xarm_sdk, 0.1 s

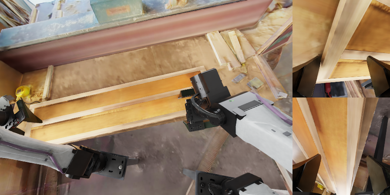R 241 -63 63, 37 12 -92, -87 -31 -39, 87. L 79 575 24, 21 -14 -97, 68 -69 25, 87. Camera 49 4 560, 40 16 -90, 18 -98 -9
right.set_servo_cartesian([240.8, -62.9, 62.7, -157.3, -0.5, -70.6])
right.set_gripper_position(850)
left.set_servo_cartesian([78.8, 575.0, 24.3, 165.7, -2.5, 45.6])
left.set_gripper_position(850)

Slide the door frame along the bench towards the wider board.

right.set_servo_cartesian([240.5, -62.9, 62.9, -157.3, -0.5, -70.6])
left.set_servo_cartesian([100.9, 530.7, 28.8, 161.3, 0.8, 47.8])
